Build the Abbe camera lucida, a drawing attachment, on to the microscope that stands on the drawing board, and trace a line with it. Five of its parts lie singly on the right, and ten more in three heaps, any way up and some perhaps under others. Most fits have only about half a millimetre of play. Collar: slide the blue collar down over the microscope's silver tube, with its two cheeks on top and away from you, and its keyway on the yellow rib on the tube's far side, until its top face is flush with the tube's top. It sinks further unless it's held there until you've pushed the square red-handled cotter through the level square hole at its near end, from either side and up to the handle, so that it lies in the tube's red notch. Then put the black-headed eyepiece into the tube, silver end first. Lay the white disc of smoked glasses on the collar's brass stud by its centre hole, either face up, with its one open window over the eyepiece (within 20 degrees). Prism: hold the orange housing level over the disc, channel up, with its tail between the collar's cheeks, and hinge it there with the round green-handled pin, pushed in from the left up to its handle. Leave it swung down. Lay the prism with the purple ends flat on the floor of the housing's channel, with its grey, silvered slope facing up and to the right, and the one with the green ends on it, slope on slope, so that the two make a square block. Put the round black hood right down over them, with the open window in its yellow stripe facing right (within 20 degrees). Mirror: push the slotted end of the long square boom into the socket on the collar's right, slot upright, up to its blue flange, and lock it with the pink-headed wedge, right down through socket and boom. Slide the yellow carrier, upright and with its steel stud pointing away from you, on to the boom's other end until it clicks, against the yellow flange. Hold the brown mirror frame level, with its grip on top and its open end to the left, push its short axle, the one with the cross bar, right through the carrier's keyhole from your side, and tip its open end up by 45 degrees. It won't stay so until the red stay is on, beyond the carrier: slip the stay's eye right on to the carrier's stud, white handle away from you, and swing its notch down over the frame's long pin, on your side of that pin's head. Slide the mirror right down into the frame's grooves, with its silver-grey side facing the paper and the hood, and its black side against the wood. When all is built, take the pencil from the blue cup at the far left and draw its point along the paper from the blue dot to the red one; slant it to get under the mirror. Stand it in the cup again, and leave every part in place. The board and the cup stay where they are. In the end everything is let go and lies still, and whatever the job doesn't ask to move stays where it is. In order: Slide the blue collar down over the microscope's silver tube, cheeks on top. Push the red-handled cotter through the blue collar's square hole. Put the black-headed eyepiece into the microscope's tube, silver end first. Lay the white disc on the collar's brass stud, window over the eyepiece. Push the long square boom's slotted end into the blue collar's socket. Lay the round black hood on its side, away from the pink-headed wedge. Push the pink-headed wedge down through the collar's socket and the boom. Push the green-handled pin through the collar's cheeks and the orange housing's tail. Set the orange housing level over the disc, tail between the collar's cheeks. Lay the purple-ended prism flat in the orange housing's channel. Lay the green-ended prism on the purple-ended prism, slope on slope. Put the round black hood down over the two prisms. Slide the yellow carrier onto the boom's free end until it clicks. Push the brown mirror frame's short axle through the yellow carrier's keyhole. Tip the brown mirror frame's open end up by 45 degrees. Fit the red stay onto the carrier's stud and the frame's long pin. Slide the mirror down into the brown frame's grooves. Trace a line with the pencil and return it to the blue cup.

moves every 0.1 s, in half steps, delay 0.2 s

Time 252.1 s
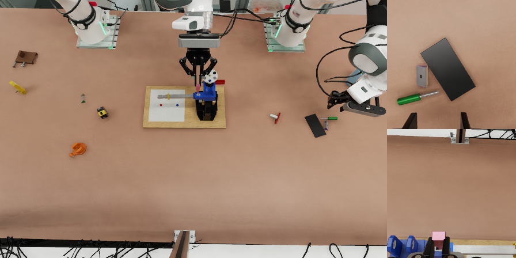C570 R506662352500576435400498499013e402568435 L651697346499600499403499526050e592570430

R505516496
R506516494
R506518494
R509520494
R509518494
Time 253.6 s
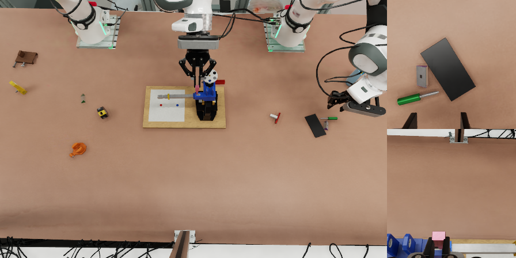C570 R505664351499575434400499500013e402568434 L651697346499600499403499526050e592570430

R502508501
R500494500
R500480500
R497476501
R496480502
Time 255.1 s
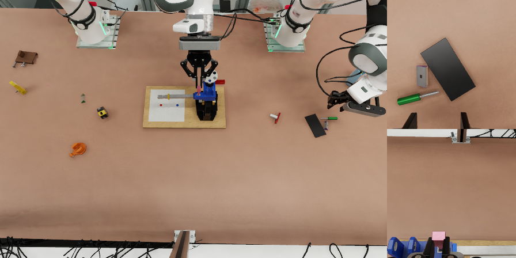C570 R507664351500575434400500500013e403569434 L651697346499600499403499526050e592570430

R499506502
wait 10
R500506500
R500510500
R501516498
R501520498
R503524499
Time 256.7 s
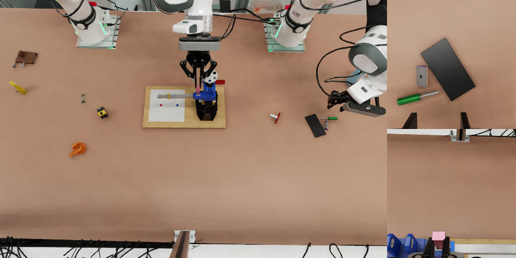C570 R506665351500576435400499499013e403569433 L651697346499600499403499526050e592570430

R504524498
R504524498
R504526498
R504526498
R504526498
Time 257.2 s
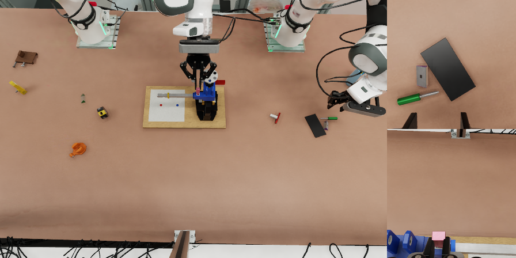C570 R506667351500576436400499499013e403569433 L651697346499600499403499526050e592570430

R504524498
R502522497
R502518497
R501514498
R501512498
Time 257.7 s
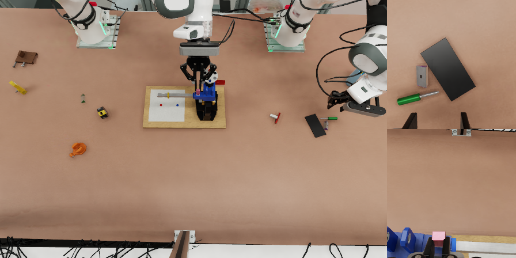C570 R506670351500577436400498498013e404570432 L651697346499600499403499526050e592570430

R501512498
R501510498
R501504498
hold
hold
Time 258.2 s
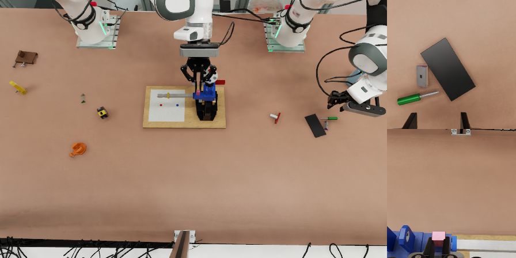C570 R506672351500576435400499499013e405571432 L651697346499600499403499526050e592570430

hold
R501500498499502502514 L506502502499508502481
R501500498499502502507 L512506500497516505481
R501500498499502502507 L522512500493530510482
L529516500490538515500
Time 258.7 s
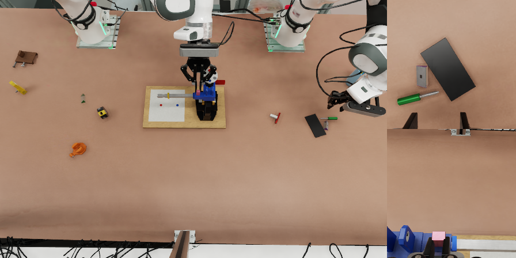C570 R506672351500576435400499500016e405571432 L652697346499600499404499527041e592570429

R507484504 L532522499487544520500
R508474510 L528522497484548525500
R503458521500500500500 L522520493481550528500
R499446531 L518518490480550530500
R482438538508496503528 L516514487479550529500
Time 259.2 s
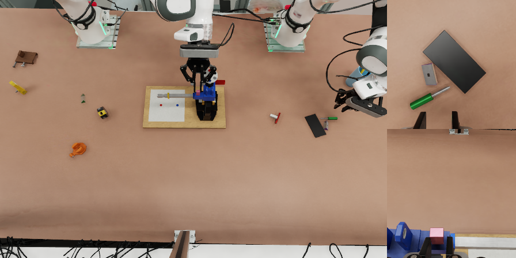C570 R506673352498576435400498500020e405571432 L659700347495600498413496549031e599569425

R463436545514494507528 L518510480477552528500
R430450540524488514528 L518508476478550526500
R404462530531484515516 L518506476478550526500
R416474519526486512500 L508500477484536521500
R412484509527484510500 L510500478483534518500
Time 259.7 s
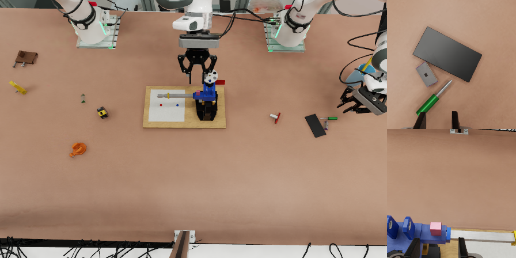C570 R503665356497579439400494497046e401567436 L665705349479598494434490574031e613567420

R414496508531482508500 L510502478485536516500
R421500508531480508500 L510506478485534516500e514526461
R415498502531478504500 L516510479487534516500e507534449
R415498499531478501500 L522516481487536513500
R415498499529478500500 L525520480488536511500
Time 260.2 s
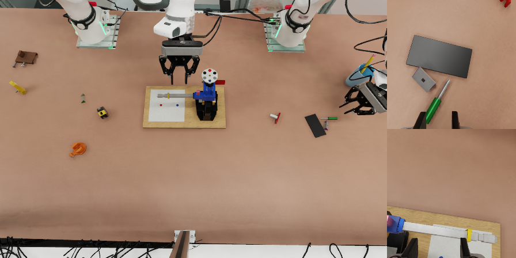C570 R487665355494588453402486487048e393562439 L668705348467594493453490587031e620569416

R412498495527476499500 L525524480488536511500e498554434
R411500494525476495500 L522524481487534513500e499560432
R412502492524476492500 L525524480487536513500
R410504488523476491500 L525526483488536511500
R410504484520476487500 L524524482488534511500e508560441
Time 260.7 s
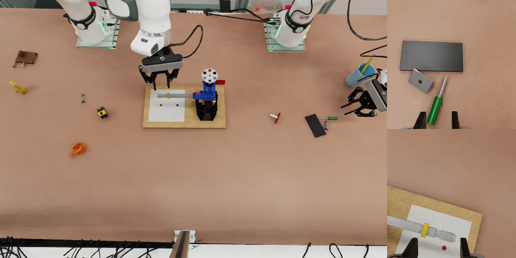C570 R470667352496595469405487472048e386560441 L671708348459591495473493596031e620575408

R411504482519476486500 L520522480488532511500e509560446
R438498488510484488500 L515518481490524508500
R440498489509484487500 L515516481491520506500
R440502489508484484500 L512512482490518508500
R428504486509480482500 L511510483489518509500e505542467
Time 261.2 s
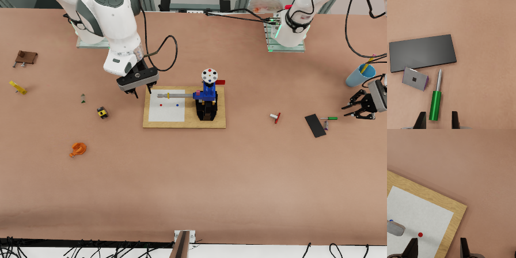C570 R454671347502598482409495460048e381558442 L673712348453588500491495599031e621583400

R441498485505486484500 L511506483490514508500e501538469
R437500483504486483500 L510506485491510506500
R436502484502486482500 L510504485493506503500
R428506482502484479500 L507500486493504503500
R442500486499488483500 L507496486493504503500e491522485
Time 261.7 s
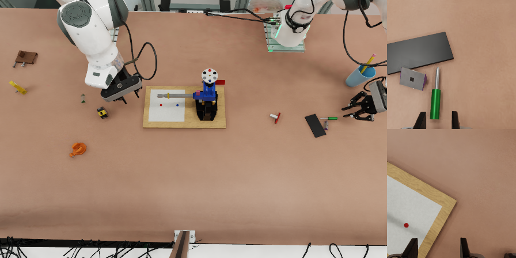C570 R442675344509599490413503451048e378558442 L674714348451587502498497600031e621588396

R439502484497488483500 L506494487493504503500e490522486
R437504483495488482500 L507498490
R428508479494486480500 L503502495
R443502481495490482500 L498504496
R439504479492490483500 L496502499
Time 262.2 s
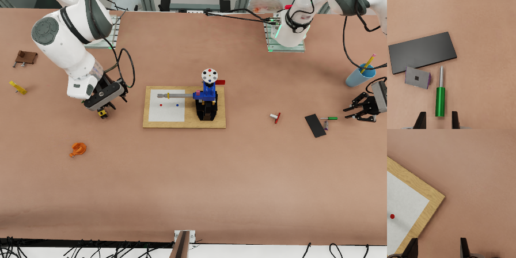C570 R429680341518598494418512444048e376558441 L675714346449586500500500600031e620590395

R439508477490490482500 Le486512496
R429516473489490481500 Le489510495
R443512477488494485500 L502498504
R440516475488494485500 L502502504
R440520470485492486500
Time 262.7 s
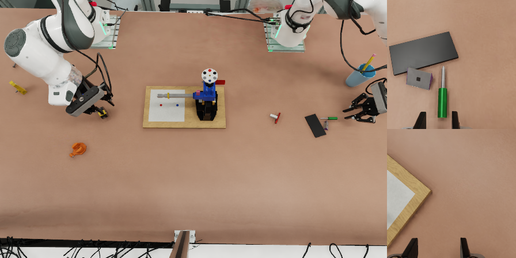C570 R416683338527596494423518439048e373558439 L675714346450587501501500600031e618592394

R431526467484492485500
R445520471487494487500
R439524469486496488500
R438526467483496489500 Le493508496
R429530463481496490500 Le492510495
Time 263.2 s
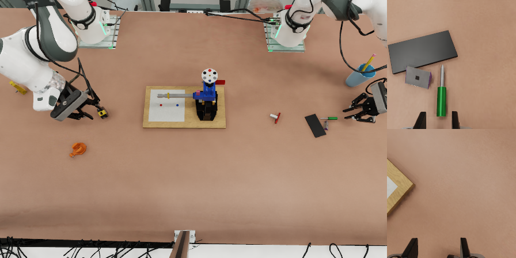C570 R404688335533594491427520434048e370559436 L675714346450587501500499600031e617593393

R443522470484496492500
R440526468483498493500
R436526463481498492500
R428532457478498493500
R443524463483498493500
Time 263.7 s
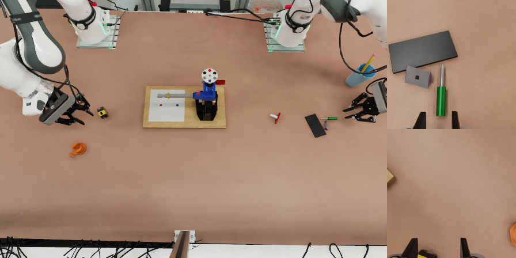C570 R393695331537592486430518431048e368561432 L675714346450586500500499600031e617594393

R439528458483500496500
R440530449479500498500
R431534441477500499500
R430540439477500499500
R434540440478500500500
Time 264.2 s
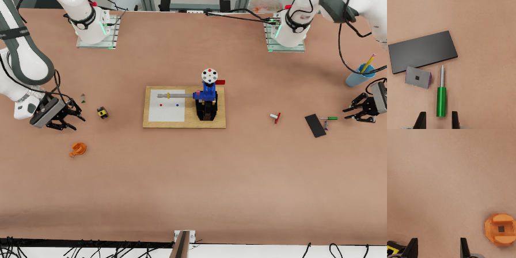C570 R382701327539590480432513428048e364563426 L675714346450587501500499600031e616594393

R445534442481500500500 Le493508496
R459526446483500501500 Le493508496
R472514455486502500500
R479508460486502500500
R481504464488502500500
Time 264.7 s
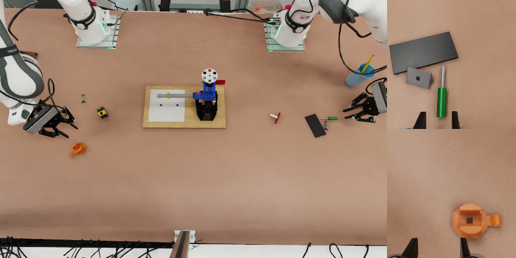C570 R371710321538589474433506426048e360568418 L675714346449586500499499600031e616595392

R480502465488502500500
R479502467488504500500
R479502467488504500500
R479504470488504500500
R479504470488502500500
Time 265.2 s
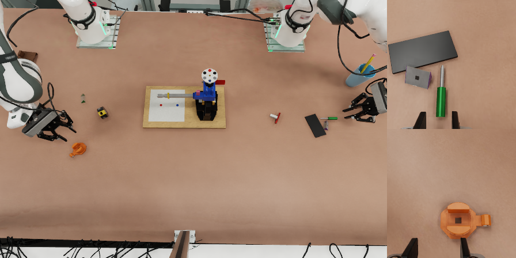C570 R369712318537588471433504426048e359571415 L675714346450587501499499600031e615595392

R483500472488502500500
R486496474489502498500
R489494476491504499500
R491492477491504499500e499502497
R493490478491504499500
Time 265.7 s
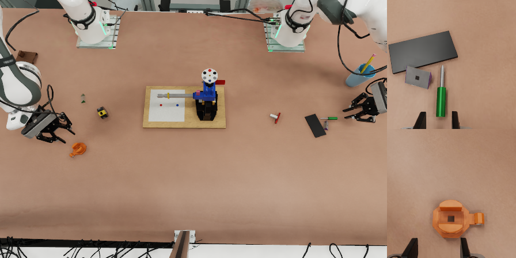C570 R367714317537588470434502425048e357572414 L675714346450587501499499600031e615595392

R493490481491504499500
R494494484493502500500
R495496489
R498500496
hold
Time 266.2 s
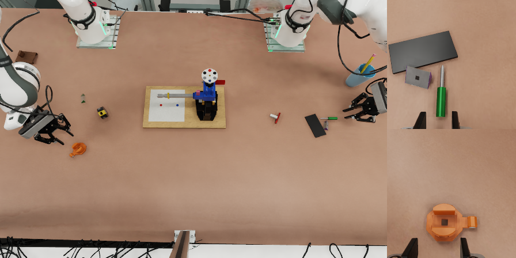C570 R366713314537587467433500426048e357572414 L675714346450587501499499600031e615595392

hold
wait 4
R504506498 L496508499
R506514494 L491514499
R511526491 L484526499
R513534487 L478536500
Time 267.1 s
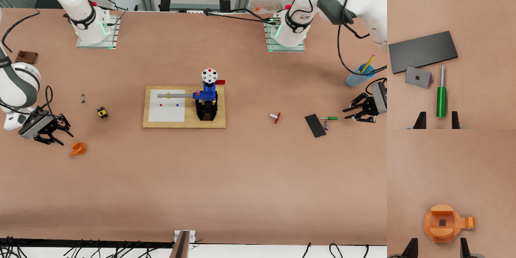C570 R366713314537587466432500426048e357573413 L675714346450586500499499600031e615595392

R514538485 L478540500
R513536484 L483540501
R509526487 L489530502
R509520487 L492524502
R508516488 L494520501
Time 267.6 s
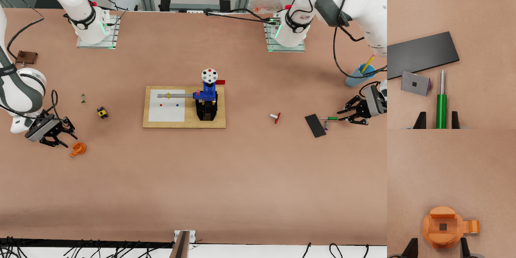C570 R368719313537587466432500426048e357576409 L671719346449586502500498600031e615597391

R509514489 L494520501
R508512491 L494516501
R508512491 L493516500
R508514491 L493516500
R507512493 L493514500
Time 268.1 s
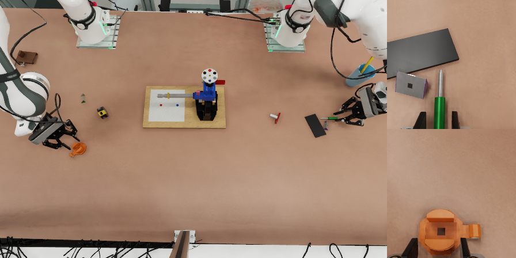C570 R369722311537587466432500426048e356579407 L670723346450586502501498600031e614598391

R506508494 L494508498
R503504495 L497502498
R502502497 L498498496
L498498496
L498498496
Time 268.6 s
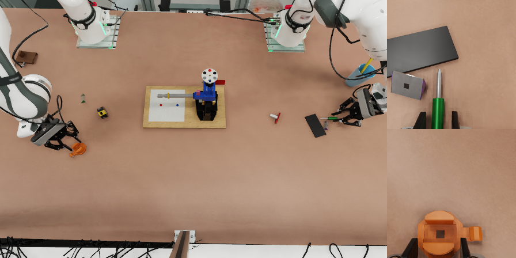C570 R370724310537586466432500426048e356580406 L669725346450587503501497600031e615598391

L495496497
L492492497
L492492497
L494492498
L497494501
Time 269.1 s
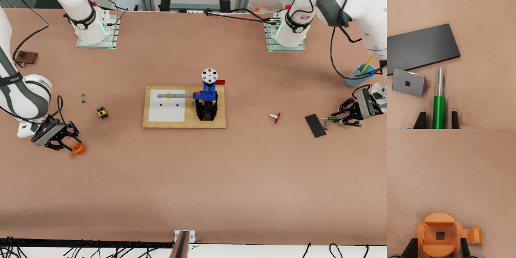C570 R370724310537586466432500426048e356580405 L669726346450587501499498600031e616597391

hold
L502502504
L502504504
L502504504
R500500500500500500460 L502502504501506498469
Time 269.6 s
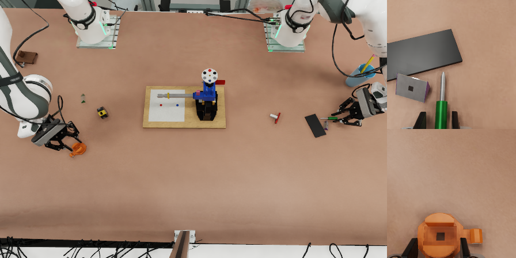C570 R370724310537587466432500426048e356580405 L668724346449586499498500600031e616595392

R500500500500500500460 L502502504501504498469
R500500500500500500460 L502502504501504498471
R500500500500500500467 L502502504501504498488
R500500500500500500469 L502502504501504498488
R500500500500500500469 L502502504501504498488
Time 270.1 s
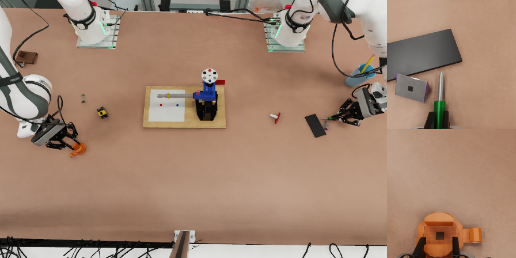C570 R370724310537587466432499426031e356580405 L668725346449586499499500600012e616595392

R500500500500500500469 L503502502
hold
hold
hold
hold
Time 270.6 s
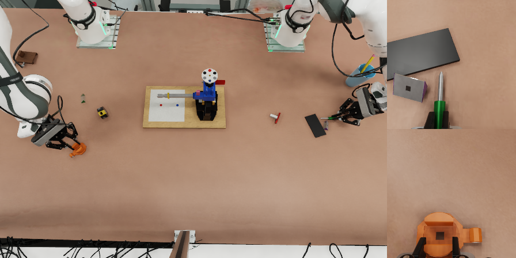C570 R370724310537587466432499426031e356580405 L668725346450586500500500600012e616595392

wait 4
R500492500 L501494498
R500484500 L501486498
R502468501 L501470498
R503450502 L498452499
R515430510 L484428499e474466526
R527412520501496498490 L468408498e465452539
R554406542504492498490 L436396503501492506490
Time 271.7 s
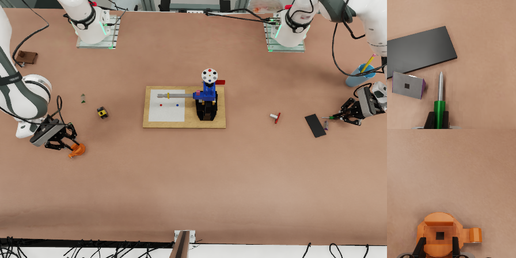C570 R370722309536586465432498427031e357579406 L670723346451587502503499600012e616594393

R572408562506488499490 L406394512503490507490
R581418573507486500490 L391402520504484508490
R584430577506486502490 L386410523506478509490
R580440574506486502490 L393420525509472508490e473408602
R578444571506486502490 L400426525512466508490e486410605
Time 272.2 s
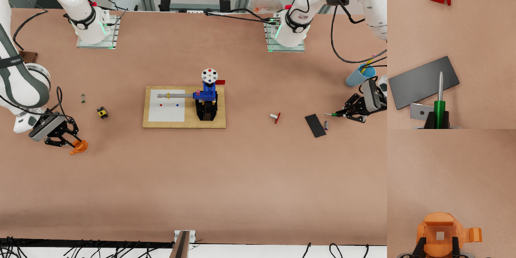C570 R380708310539585465436498424031e362572414 L661708344453588502512504599012e609585401

R574446566506486502490 L401428523514460507490
R575444561506486502490 L399426522516454508490
R576442559506486502490 L399428522519452508490
R576442559506486502490 L396430523521452509490
R576442559506486502490 L399434522521452509490e500442605
